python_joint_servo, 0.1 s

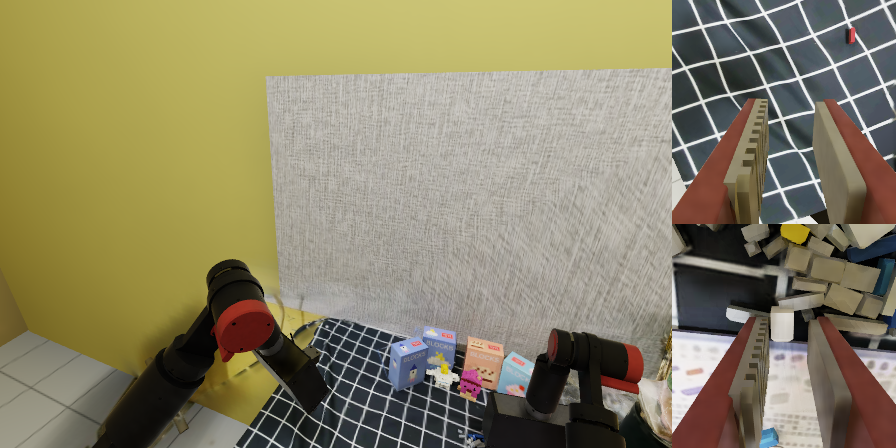R joints 135 -102 -68 -82 -28 120 -10, 465 -331 19, 0 0 -100, -23 -97 0, 15. L joints -132 -111 137 -97 -19 118 -16, 490 55 181, 24 -25 -94, -73 -68 0, 17. Torso joints 480. Base. Camera 95 1 663, 92 0 -38, 0 -100 0
right.servo_j([2.358, -1.781, -1.185, -1.438, -0.491, 2.100, -0.172])
right.gripper.move(0.015)
left.servo_j([-2.310, -1.939, 2.390, -1.695, -0.325, 2.063, -0.287])
left.gripper.move(0.017)
torso.move(0.480)
base.move(0.000, 0.000, 0.000)

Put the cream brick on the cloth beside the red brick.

right.servo_j([2.355, -1.781, -1.184, -1.436, -0.489, 2.095, -0.171])
right.gripper.move(0.014)
left.gripper.move(0.015)
